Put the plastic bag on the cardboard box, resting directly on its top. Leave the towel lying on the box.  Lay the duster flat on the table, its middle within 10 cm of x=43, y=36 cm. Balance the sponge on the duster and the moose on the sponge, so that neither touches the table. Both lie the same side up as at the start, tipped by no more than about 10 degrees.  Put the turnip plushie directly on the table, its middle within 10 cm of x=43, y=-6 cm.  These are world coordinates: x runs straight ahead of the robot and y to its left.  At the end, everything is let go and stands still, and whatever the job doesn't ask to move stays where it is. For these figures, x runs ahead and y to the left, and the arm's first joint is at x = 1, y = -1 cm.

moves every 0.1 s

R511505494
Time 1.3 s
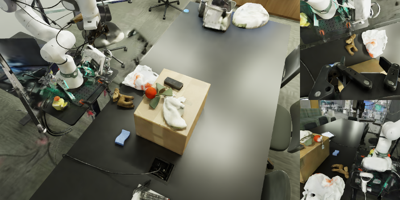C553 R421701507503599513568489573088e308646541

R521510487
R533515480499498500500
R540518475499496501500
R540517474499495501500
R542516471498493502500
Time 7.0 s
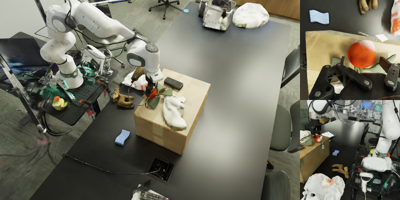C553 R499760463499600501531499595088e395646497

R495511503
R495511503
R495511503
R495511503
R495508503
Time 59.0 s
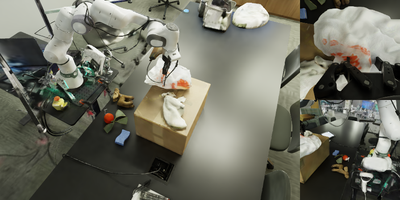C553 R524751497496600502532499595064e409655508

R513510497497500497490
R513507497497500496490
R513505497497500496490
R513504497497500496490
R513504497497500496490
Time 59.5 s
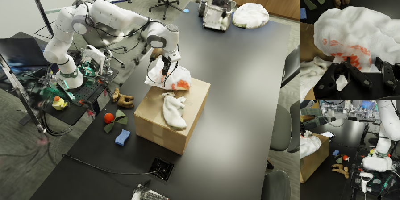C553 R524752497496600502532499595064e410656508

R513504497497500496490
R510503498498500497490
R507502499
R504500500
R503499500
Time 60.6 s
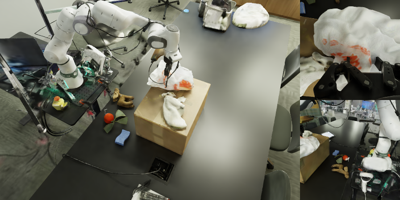C553 R527753497500600500532500595064e411657509

R498500500500501501524
R498500500500501501524
R498500500500500501524
R498500501500500501517
R498499500500500501509
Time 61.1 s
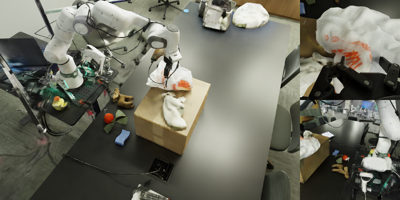C553 R527753497500600500532500595088e411657509

R498499501
R498499501
R499500501
hold
hold
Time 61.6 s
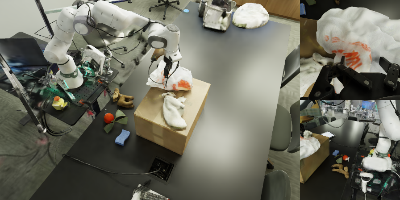C553 R527753497499600500532500595088e411657509

hold
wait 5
R500484500
R500468500
R499459502
R497455505
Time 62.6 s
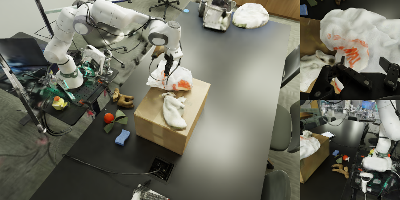C553 R528746497499600500533501595088e410657509

R490458519500503499500
R485463532500505499500
R480472543500509500490
R476480549500512500490
R473487549501514500493
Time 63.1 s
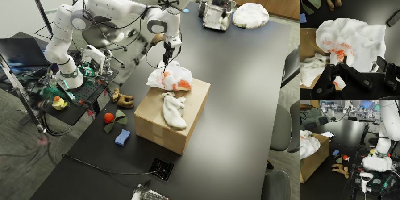C553 R526734509499600500542501591078e406652513

R475492535501511500500
R474496533501512500500
R474499534501513500500
R474501541501515500500
R478501534501512499500
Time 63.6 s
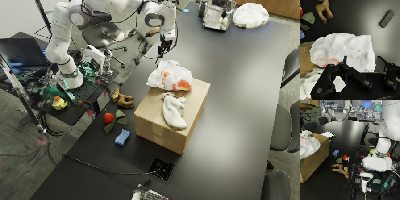C553 R520733523497600500556502583078e402648518

R479505536501512498500
R480509536501514498500
R480513540501516497500
R483512533501512497500
R485516533501512497500
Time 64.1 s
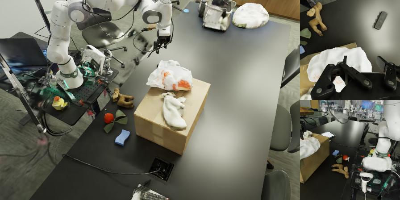C553 R515737537497600500569503572078e400647522

R486520532501513497500
R487524534501516497500
R489520528501512497500
R492524528501512497500
R495528528501513497500
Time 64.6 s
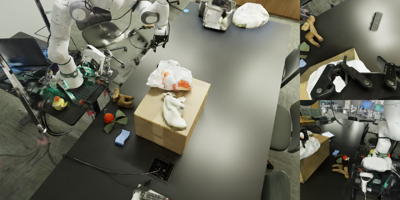C553 R512744548497600500580503560078e400647525

R498534530501515497500
R499530524501512498500
R501532525500510498500
R503534525501509497500
R505537528501508497500
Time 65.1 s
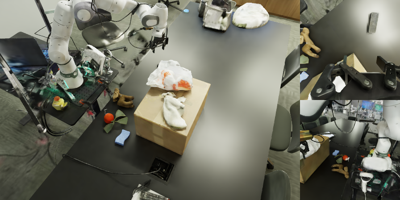C553 R511755558497600500588503547078e403650529

R504530522501506497500
R506532522501504498500
R508532523501502497500
R511536527501501497500
R511529523501501497500
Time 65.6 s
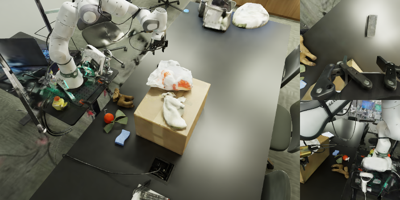C553 R511768567497600499590503544078e408656533

R512532524
R514533524
R515537527
R513531522
R514533523
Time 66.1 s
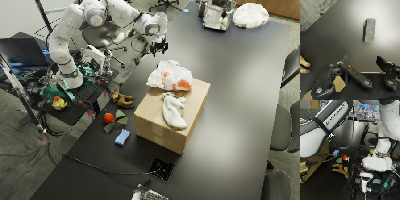C553 R513780575497600499590503544078e414664537

R515534524
R517537526
R515531522
R516533522
R517535523
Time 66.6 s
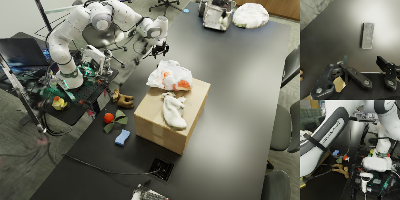C553 R516791583497600499590503544078e419673541

R518539525502500498500
R516532521502500497500
R516535521502500497500
R517536521501501497500
R517536521
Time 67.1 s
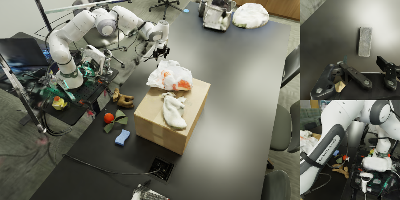C553 R518804590497600499590503544078e423685546

R516534519
R515530515
R513525511
R512520507
R510516505
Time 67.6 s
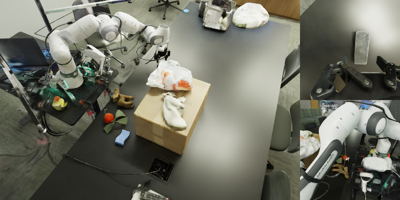C553 R521814595498600500590502543078e425697549

R509513504
R507511503
R506510503
R505510503
R504510502
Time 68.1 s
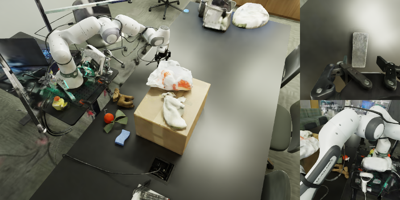C553 R523818597499600500590500543078e425702550

R503507501
R502505500
R502502499
R501500498
R501500498
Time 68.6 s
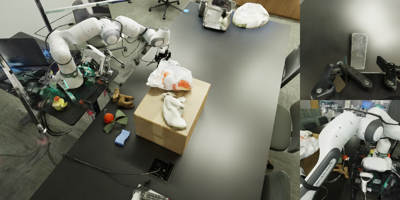C553 R523820598500600500590500543078e426704550

R500500498
hold
hold
hold
hold
R500512500
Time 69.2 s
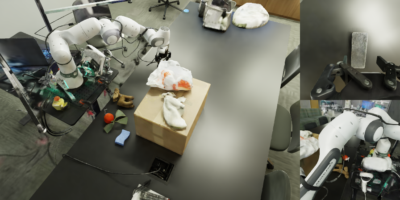C553 R523820597500600500590500543078e425705550

R500524499
R500524500
R501527500
R503525502
R505522503
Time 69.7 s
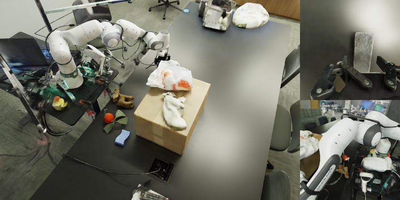C553 R522828596498600499590502543078e426711550

R505520503
R505515503
R505512503
R505510503
R505509503
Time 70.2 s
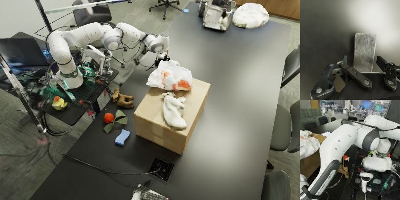C553 R522834596499600499590502543078e425717551

R504510502
R504510502
R503509501
R503506501
R502503501
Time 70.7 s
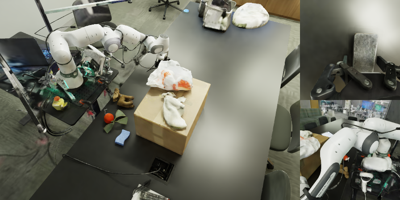C553 R523837596499600499590501543078e425721551

R502501501
hold
hold
hold
hold
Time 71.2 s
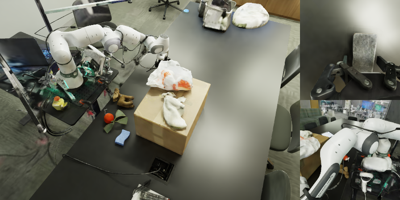C553 R523837597500600499590500543078e425722551

hold
hold
R500500501501500501460
R500500501501500501460
R500500500501500500460
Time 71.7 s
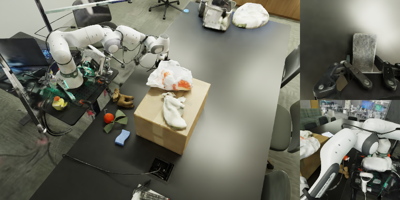C553 R523837597499600500590501543060e425722550

R500500500501500500460
R500500500501500500460
R500500500500500500460
R500500500500500500460
R500500500500500500460
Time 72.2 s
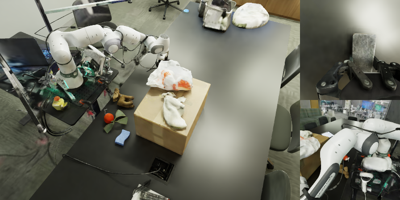C553 R523837597499600500590501543051e425721550

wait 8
R499489499
R499478499
R494469493
R488462487500501500490
R477464475500505500490
R467468466500508501490
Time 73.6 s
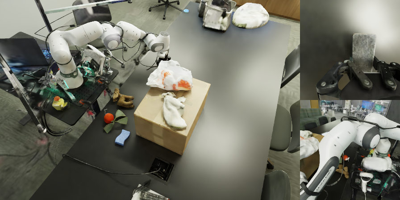C553 R524829595501600501591499542051e426711549

R463475464500510501490
R457480461499513502490
R454482460499515501490
R453484460499516501490
R452485459500517500490
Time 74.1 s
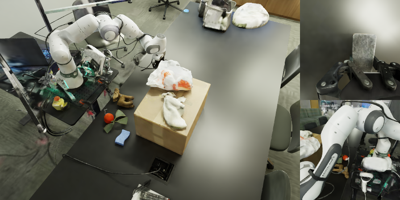C553 R516826583499600501595501530051e425694546

R452486458500518500490
R453486459500518499490
R454487460500518499490
R455487461500518499490
R456488462500517499490
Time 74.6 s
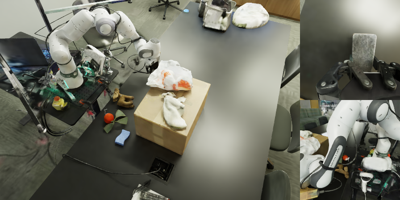C553 R502826566498600500600502508051e422681542

R458489462500517499490
R460491461500516499490
R463492463501516498490
R465497465501512498490
R468500469501509498490
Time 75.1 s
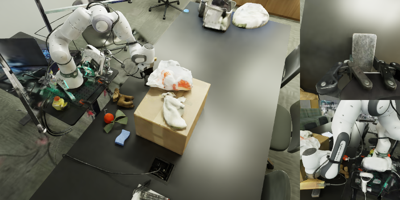C553 R491828552498600500600502491051e420674538

R474501476501506498490
R481504485501504498490
R487505493
R492506499
R495505502
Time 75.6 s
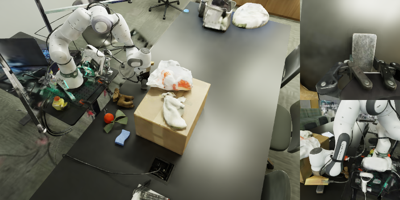C553 R485832545498600500599502486051e421674535

R497507503
R499508504
R499508504
R501509505
R502509505
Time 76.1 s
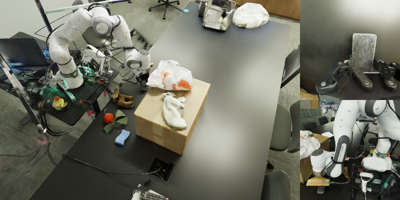C553 R484835544498600499599502486051e422676536

R503508506
R504505506
R505502507
R506500507
R506500507
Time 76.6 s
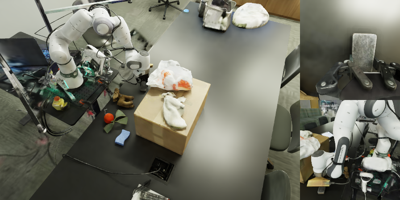C553 R483836544498600499599502486051e422677536

R505500507501500498527
R504500506501500498527
R502500504501500499527
R501500502501500500520
R500500500500500500512
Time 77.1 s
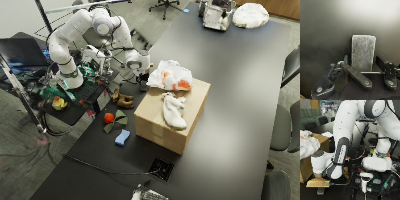C553 R484836546500600501599500486075e423677536

hold
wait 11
R500485499
R499470499
R495456490499497500500
R488446481499495501500
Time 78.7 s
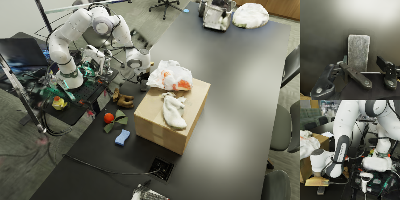C553 R487832545502600501599498487078e421674535

R474444466498488502500
R465445454497483503500
R460453449497478504509
R459461450497475504509
R461468455497473503506
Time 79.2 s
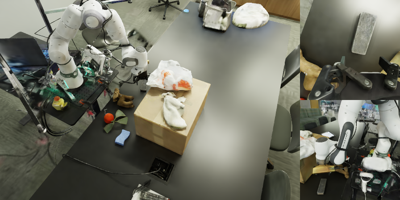C553 R481818530502600498599498511087e414661528

R464473460497473502500
R467476463498473501500
R470478465498472500500
R472479464498472499500
R473480465498472499500
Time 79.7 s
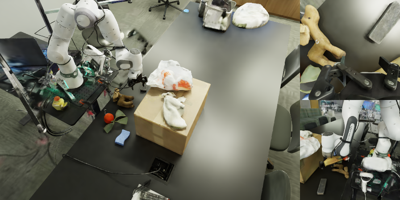C553 R472813516502600495590501544087e408654519

R473481464498472499500
R473482464499472498500
R474483464499473498500
R474484464499473498500
R474484465499472498500
